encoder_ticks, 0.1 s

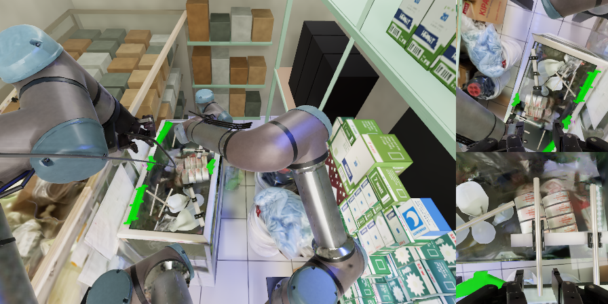R joints -55 -130 -78 -62 90 133, 664 46 52, 0 0 -100, 99 -13 0, 36. L joints -61 -47 -99 -108 73 11, 279 172 483, 37 -13 -92, -24 94 -24, 36. Camera -110 -31 894, 66 -2 -75, -2 -100 1
1426,573,1158,1347,3075,3565,36,1350,1515,917,817,2877,2169,36

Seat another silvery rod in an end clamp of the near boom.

1451,595,1118,1365,3074,3714,36,1350,1515,917,817,2877,2169,36
